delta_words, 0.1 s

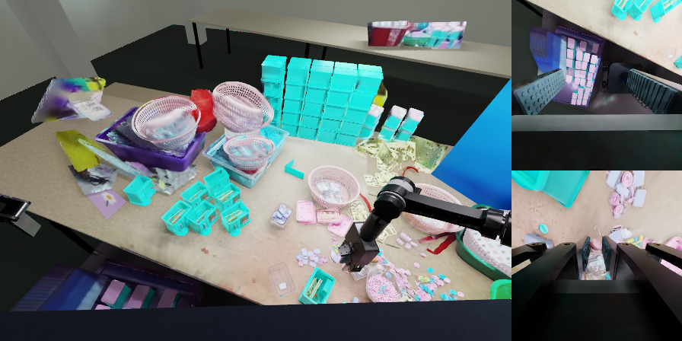R 311 783 294, 0 100 -1, -4 1 100, 18. L -463 384 203, 2 100 1, 100 -2 3, 84. Base. Camera 845, 0 72 69, 100 0 0

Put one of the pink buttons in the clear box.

R left 7 up 44 away 2 tipaway 0 close 4 L right 0 B500500499
